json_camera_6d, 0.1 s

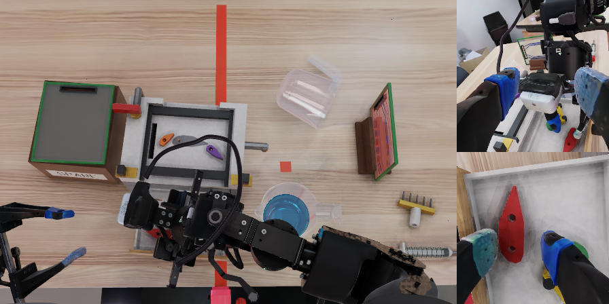R -95 122 808, -41 19 89, 22 -93 29, 31. L -183 97 621, 96 -27 2, 27 96 0, 41. Camera 896, 0 -29 -96
{"right": {"position": [-0.095, 0.122, 0.808], "rotation": [-0.884, -0.316, -0.343, 0.218, -0.931, 0.294], "gripper": 0.031}, "left": {"position": [-0.183, 0.097, 0.621], "rotation": [0.020, -0.003, -1.000, 0.265, 0.964, 0.003], "gripper": 0.041}}

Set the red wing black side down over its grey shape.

{"right": {"position": [-0.096, 0.125, 0.813], "rotation": [-0.891, -0.308, -0.334, 0.210, -0.931, 0.298], "gripper": 0.032}, "left": {"position": [-0.183, 0.097, 0.621], "rotation": [0.020, -0.004, -1.000, 0.265, 0.964, 0.002], "gripper": 0.041}}
